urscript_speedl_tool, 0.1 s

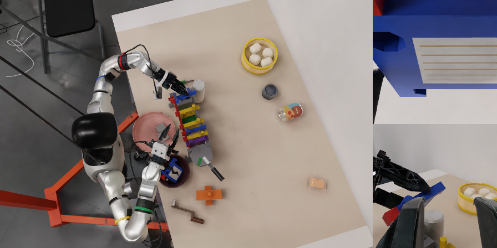R -44 1079 327, 42 -9 90, 91 -1 -42, 28. L -7 1174 508, 81 45 -37, -12 75 65, 72. Camera 1413, 0 95 30, 100 0 0

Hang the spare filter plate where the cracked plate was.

speedl(in_tool([-0.005, -0.001, -0.001, 0.03, -0.01, 0.02]), a=5) # right
rq_move(169) # right
speedl(in_tool([0.130, -0.203, 0.132, 0.92, -0.02, -0.11]), a=5) # left
rq_move(160) # left
